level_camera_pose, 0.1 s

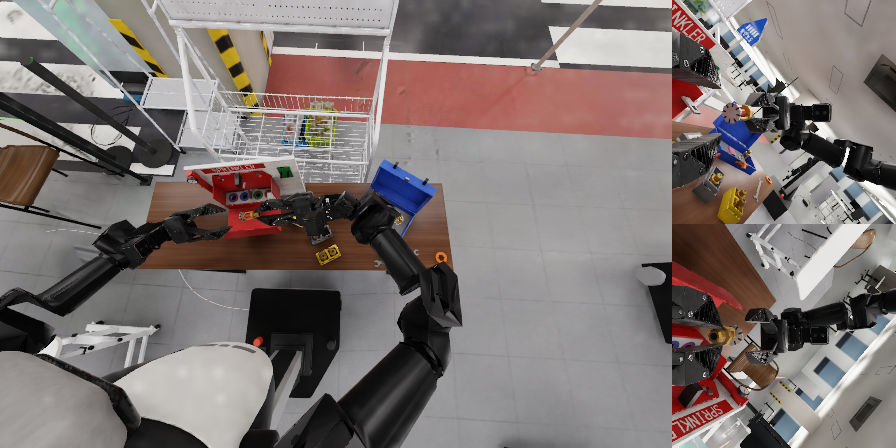R -218 578 183, -98 21 -5, -18 -63 76, 16. L -320 593 172, 98 -9 16, 18 64 -75, 49. Camera 854, 0 97 26, 100 0 0
R445645296402521495482437576016 L420648293598491516518564425049

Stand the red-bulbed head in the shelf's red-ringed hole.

R445644296402521495482437575000 L420648293598491516518564425047
